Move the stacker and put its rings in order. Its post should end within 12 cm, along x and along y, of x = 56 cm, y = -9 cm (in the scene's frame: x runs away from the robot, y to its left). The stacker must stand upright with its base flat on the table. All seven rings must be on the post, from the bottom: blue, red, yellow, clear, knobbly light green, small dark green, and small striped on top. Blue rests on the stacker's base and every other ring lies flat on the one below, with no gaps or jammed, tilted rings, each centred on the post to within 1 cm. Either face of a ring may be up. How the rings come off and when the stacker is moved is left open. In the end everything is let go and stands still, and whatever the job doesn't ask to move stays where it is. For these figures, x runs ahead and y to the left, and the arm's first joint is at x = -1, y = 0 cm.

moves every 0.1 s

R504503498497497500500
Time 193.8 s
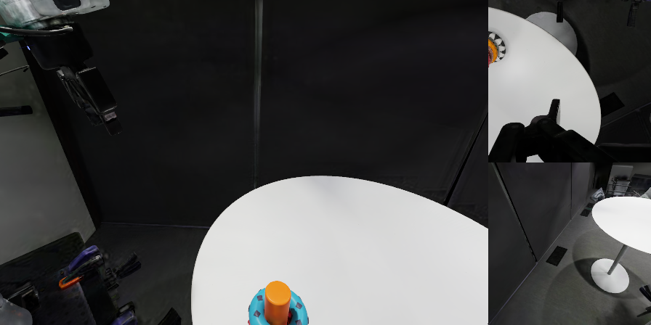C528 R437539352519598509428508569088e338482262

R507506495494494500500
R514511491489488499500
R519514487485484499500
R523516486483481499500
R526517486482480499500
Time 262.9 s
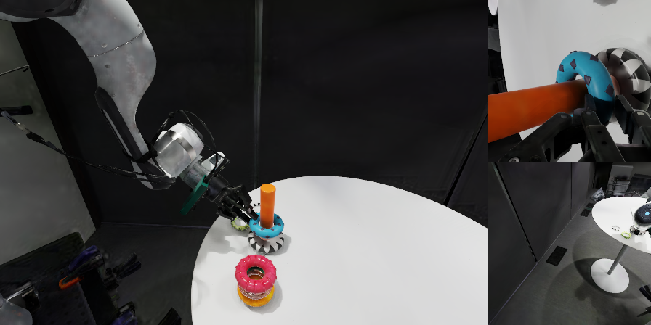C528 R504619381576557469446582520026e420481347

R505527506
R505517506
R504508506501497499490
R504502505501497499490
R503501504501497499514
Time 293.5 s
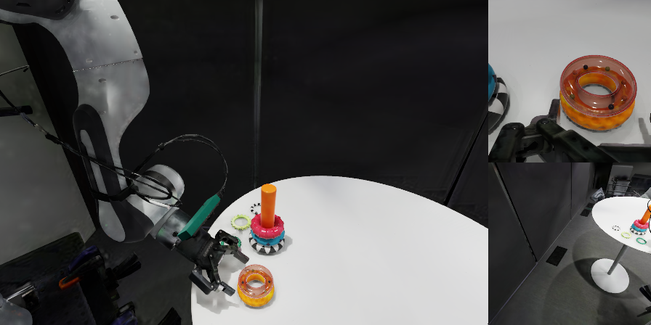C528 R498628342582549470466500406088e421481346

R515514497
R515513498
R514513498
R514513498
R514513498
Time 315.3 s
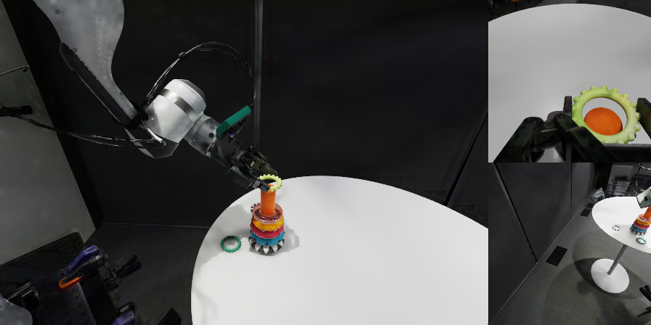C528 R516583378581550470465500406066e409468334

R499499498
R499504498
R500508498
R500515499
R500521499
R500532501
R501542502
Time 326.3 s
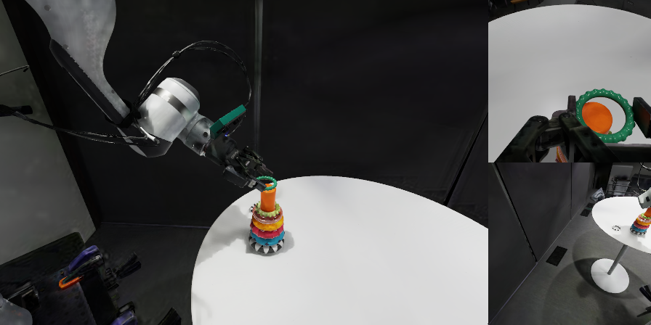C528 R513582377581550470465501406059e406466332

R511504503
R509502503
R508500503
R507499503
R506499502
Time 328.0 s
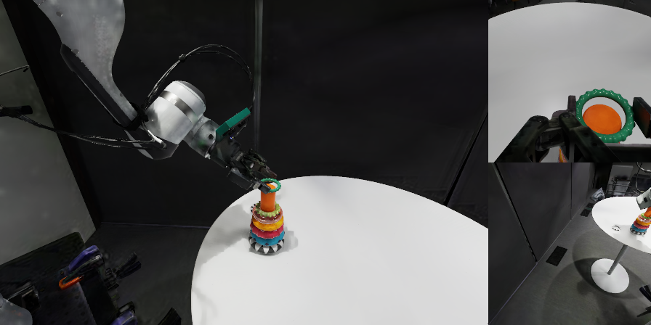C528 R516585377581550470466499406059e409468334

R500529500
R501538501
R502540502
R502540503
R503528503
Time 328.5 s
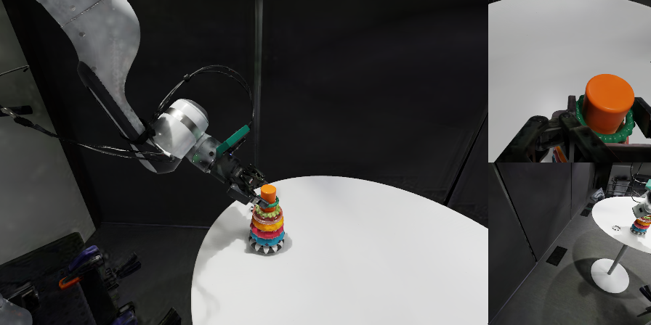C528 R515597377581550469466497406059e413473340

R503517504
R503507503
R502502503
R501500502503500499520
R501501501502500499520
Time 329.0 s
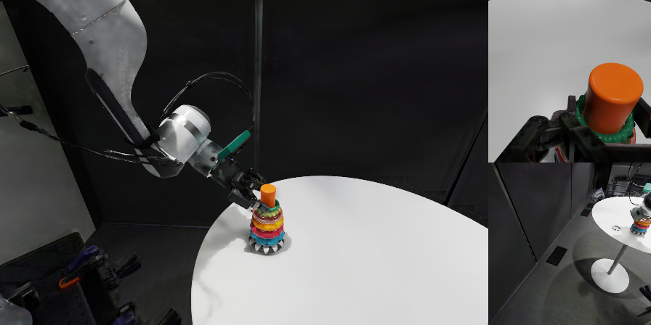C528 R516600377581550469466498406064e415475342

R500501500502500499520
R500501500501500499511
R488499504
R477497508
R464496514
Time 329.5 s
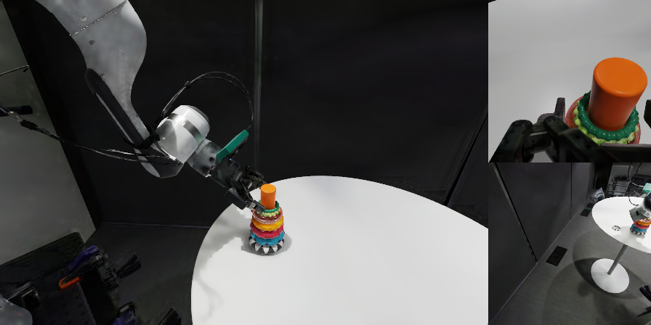C528 R514600380582550472467500406079e414475342

R455493517
R461490510
R466494514498503499500
R471500517498503499500
R477502515498504499500
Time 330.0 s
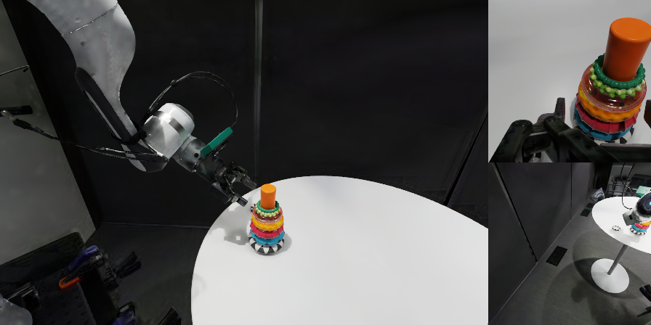C528 R503602389582551473468501405079e411475345

R483510521498504499500
R489518527497504499500
R492525533497503498500
R495522527497503498500
R495524528497504498500
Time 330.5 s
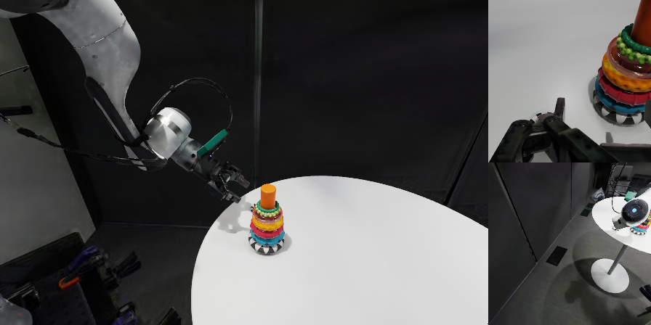C528 R499608399581552474469501405079e412480352

R495525530497504498500
R494526534497504499500
R494521528497503499500
R496522527497503499500
R498522524496503498500
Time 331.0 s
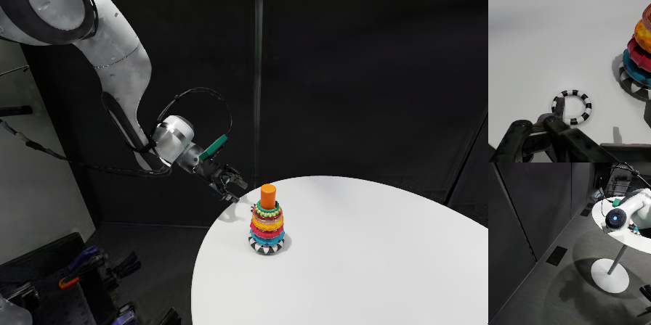C528 R497617411581552474468502405079e414490360

R500521522496503498500
R499519520496503499500
R499516516496503499500
R501513509495503499500
R503509504495503499500
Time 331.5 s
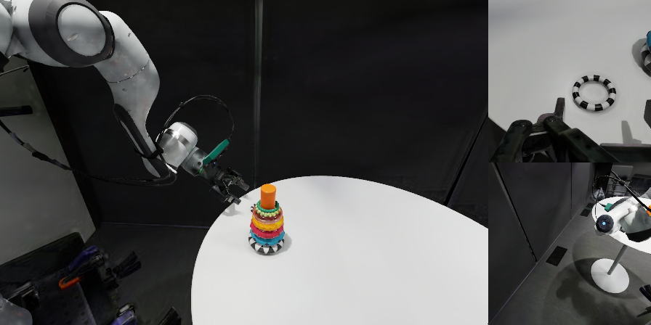C528 R498624418582552474468503405079e416498365

R504507500495503499500
R504506498495503500500
R505505496495503500500
R505505495495502500500
R505505495495502500500
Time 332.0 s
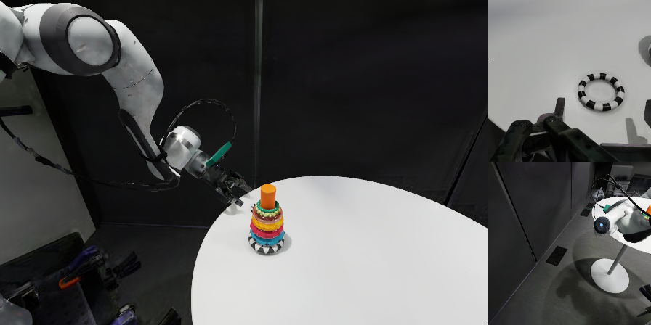C528 R501627419582551473467504406079e417501367

R503503495495502500500
R501501496495502501500
R500500496495502501500
R499499496495501501500
R498499495495502501500
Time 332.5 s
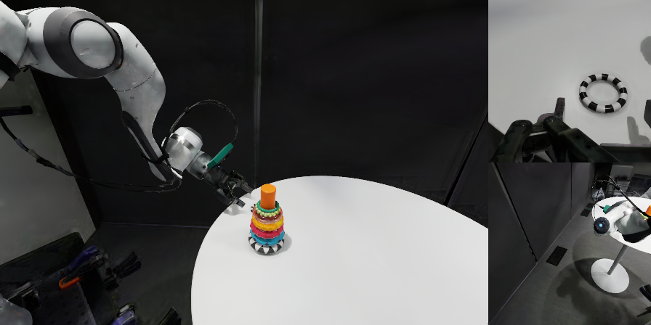C528 R502627419582551473467503406079e417503367

R498499495495502501500
R498499496496502500500
R499499498
R498499499
R498499500
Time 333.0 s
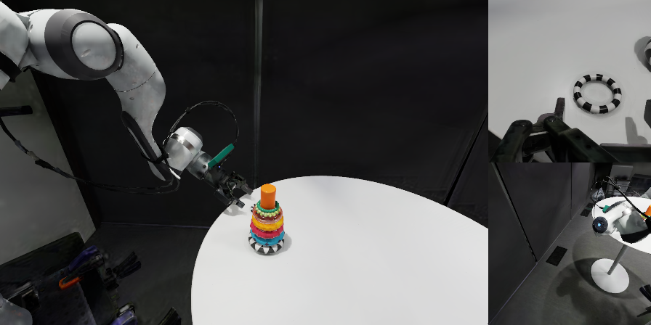C528 R501628418581550469465499406079e417503367

hold
hold
hold
hold
hold
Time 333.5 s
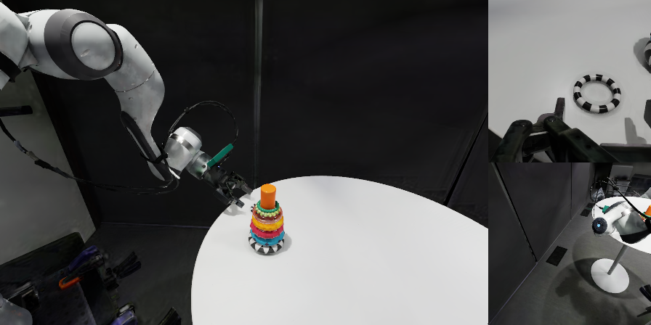C528 R501627418581550469465499406079e417503368

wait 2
R507504497
R514508494
R519511492
R522515492
R521516494
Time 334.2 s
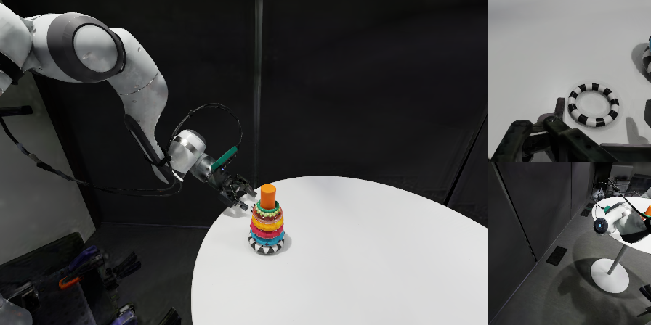C528 R506629414581548467463498407079e418505368

R520516497502497502500
R519515499502497502500
R518514500502497501500
R513511502502497501500
R509509504502496501500
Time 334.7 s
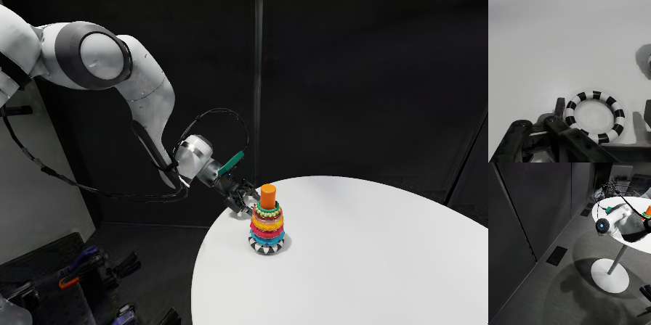C528 R511632412581548466462498407079e420508368

R506507505502496502500
R505505505502496502500
R504505505502497502500
R504505504502497501500
R504504503502497501500
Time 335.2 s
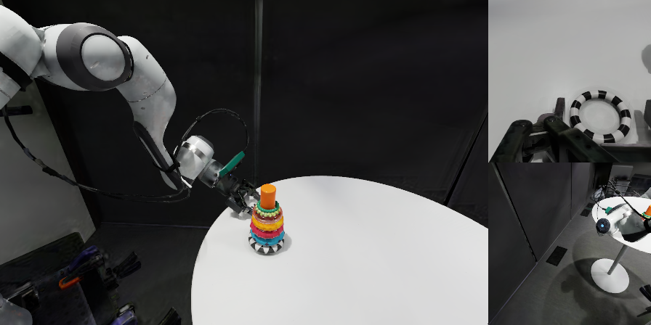C528 R512633413581549469465499406079e421509368

R502503502
R500502501501500501473
R498501500501500500473
R497501501501500500476
R498500501501500500486
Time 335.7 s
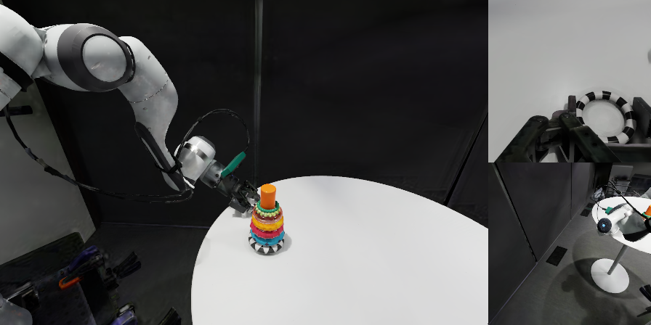C528 R512633414581550470466499406059e422508367

R498501499500501500493
R498501499500501500494
R498501499500501500494
R498500498
R498500498
R498500498
R498500498
R498488498
R498475498
R498452498
R499430496
R499413494
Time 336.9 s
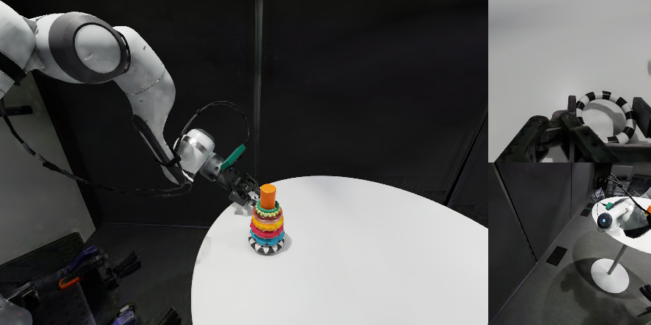C528 R513624416582550471466502406059e420503365

R497429491
R495428488497500502490
R493428486497500502490
R493421485497501502490
R495416476497501502490
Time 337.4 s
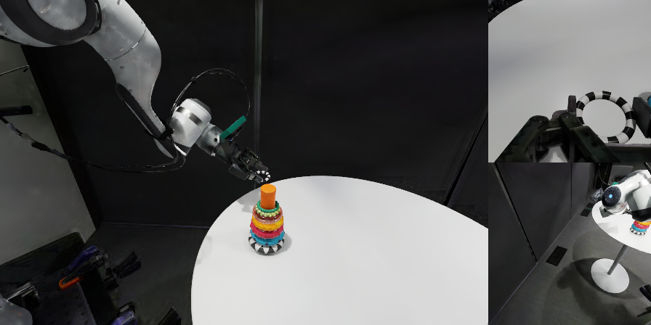C528 R514599416582549472466503406059e416488357

R495416467497500502490
R496436453497500502490
R496455444497500502490
R496472439497500503490
R496483453497499502490
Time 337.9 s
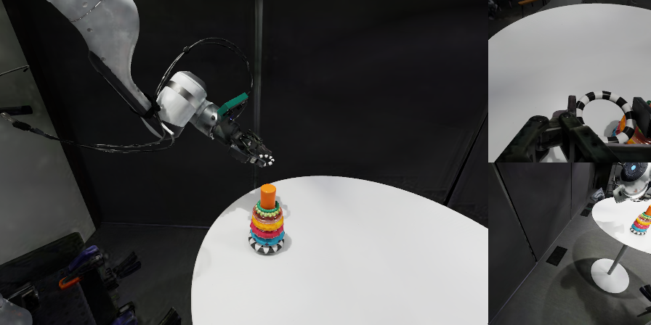C528 R514580402581549469463502407059e411474344

R498489455498497502490
R500492456498497501490
R501493455499497501490
R501492462
R500493467
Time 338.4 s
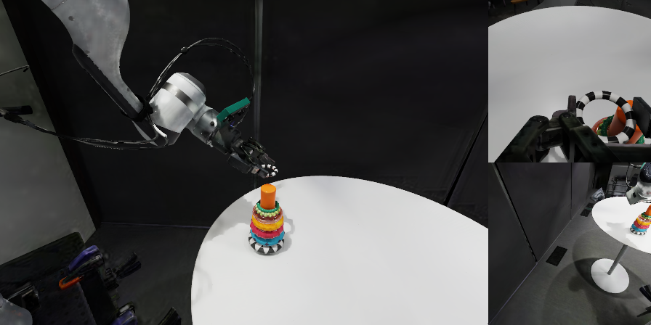C528 R515580388581549468463498407059e409470338

R500494473
R500496476
R500496480
R500497484
R501498488
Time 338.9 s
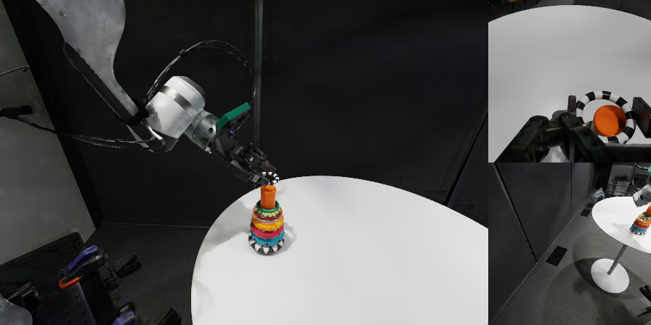C528 R515582381581549468464498407059e409468335

R501499490
R501499491
R502500491
R503500491
R503498493
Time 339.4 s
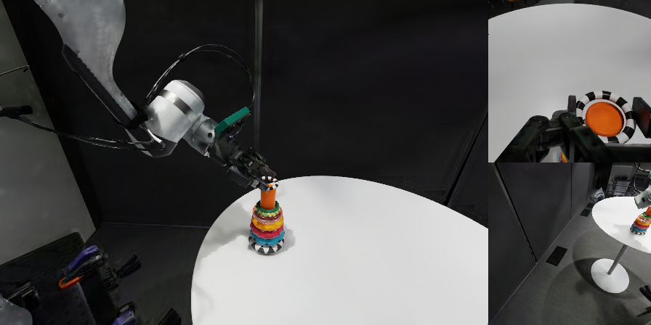C528 R515584378581549468464499407059e409468334

R503497495
R503495497
R503495498
R504495498
R504495498
R503494497
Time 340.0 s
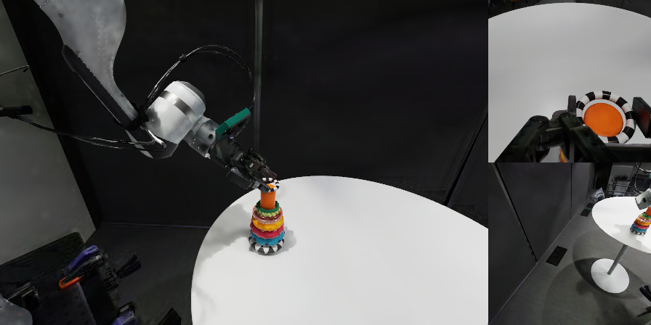C528 R516584378581550469465499406059e409468334

R501494498
R499495499
R498497500
R498499500
hold
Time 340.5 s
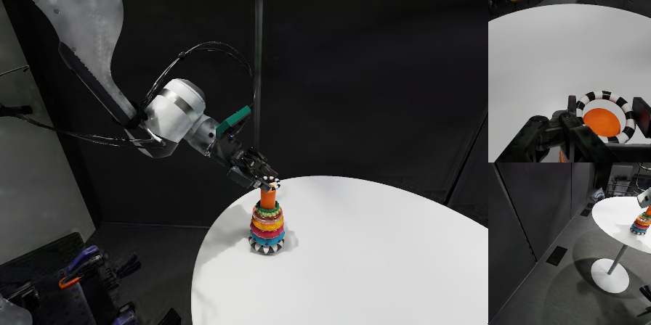C528 R516583377581550470465500406059e408467333

hold
hold
hold
R501503500
R502507499
R502513499
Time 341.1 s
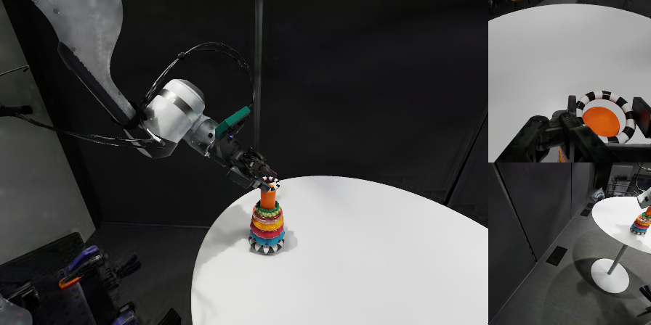C528 R516583377581550470466500406059e408468333

R502518500
R502529501
R503537502
R504540503
R505540504
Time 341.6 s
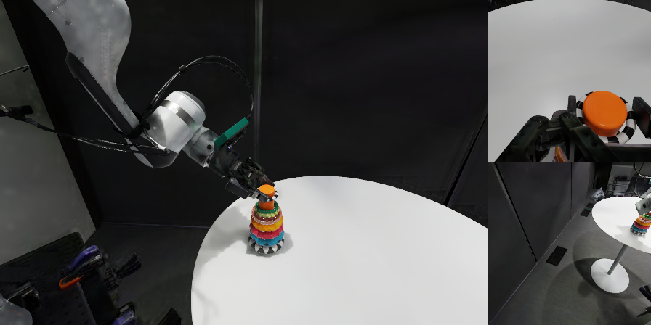C528 R515592376581550470466499406059e411470336

R507529506
R508519507
R508511507
R508507507
R507506506501500500520
